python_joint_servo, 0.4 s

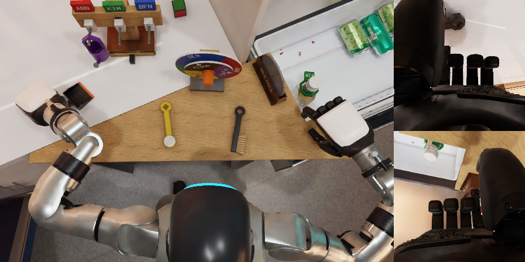R joints 19 -59 -45 10 -26 -68 14, 244 -257 78, 16 57 -81, 73 48 49, 36, tips -65 74 187, -70 128 192, -56 85 122, -74 95 116, -93 101 109. L joints -33 86 -35 -19 29 77 -46, 300 393 46, 21 13 -97, -69 -68 -24, 43, tips -25 -63 198, -26 -127 203, -29 -83 134, -49 -87 131, -70 -93 128. Camera 81 27 878, 18 0 -98, -1 -100 0
right.servo_j([0.335, -1.036, -0.790, 0.171, -0.457, -1.191, 0.249])
right.gripper.move(0.036)
right.move_thumb(-0.065, 0.074, 0.187)
right.move_index(-0.070, 0.128, 0.192)
right.move_middle(-0.056, 0.085, 0.122)
right.move_ring(-0.074, 0.095, 0.116)
right.move_little(-0.093, 0.101, 0.109)
left.servo_j([-0.584, 1.498, -0.618, -0.338, 0.514, 1.336, -0.801])
left.gripper.move(0.043)
left.move_thumb(-0.025, -0.063, 0.198)
left.move_index(-0.026, -0.127, 0.203)
left.move_middle(-0.029, -0.083, 0.134)
left.move_ring(-0.049, -0.087, 0.131)
left.move_little(-0.070, -0.093, 0.128)

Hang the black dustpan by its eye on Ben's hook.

right.move_thumb(-0.065, 0.075, 0.187)
left.servo_j([-0.653, 1.390, -0.728, -0.249, 0.582, 1.356, -0.801])
left.gripper.move(0.040)
left.move_index(-0.026, -0.127, 0.204)
